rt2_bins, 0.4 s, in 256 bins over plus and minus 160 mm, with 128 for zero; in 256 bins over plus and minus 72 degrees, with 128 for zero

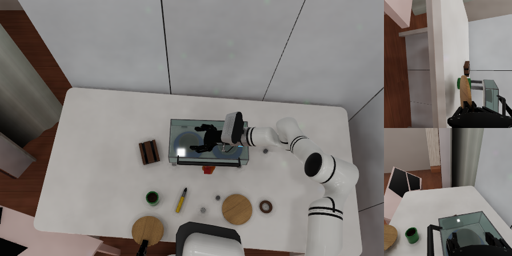R 460 8 198, 20 80 -57, 97 -24 0, 64. L 128 182 59, 92 -16 -36, 35 -6 93, 6. Camera 35 32 1284, 39 -1 -92, 0 -100 1

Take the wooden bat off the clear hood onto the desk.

0 128 128 128 128 128 128 0 128 127 115 128 128 128 255
